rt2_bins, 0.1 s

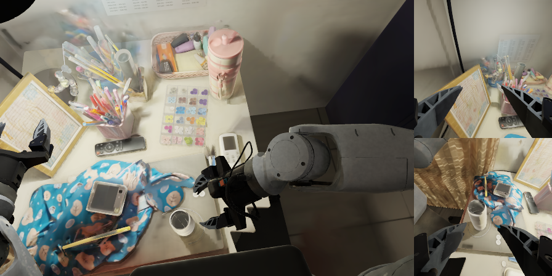R 198 -1 152, -11 69 -71, 99 13 -2, 66. L 393 351 244, 94 -3 -34, -4 -100 0, 78. Camera 82 5 827, 37 -5 -93, -13 -99 0

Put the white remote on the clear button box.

0 133 125 126 126 131 117 48 128 128 128 128 128 128 0
